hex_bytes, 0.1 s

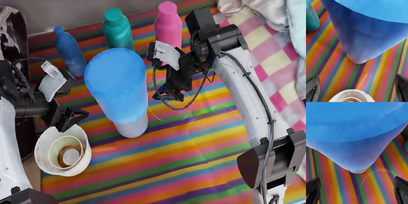R -28 612 394, -74 67 3, 8 5 100, 93. L -252 613 338, 56 72 40, 64 -7 -77, 95. Camera 880, -6 88 47, 100 7 0

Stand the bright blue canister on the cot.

80580080C8098077EB0E481A80B8157F2815835070
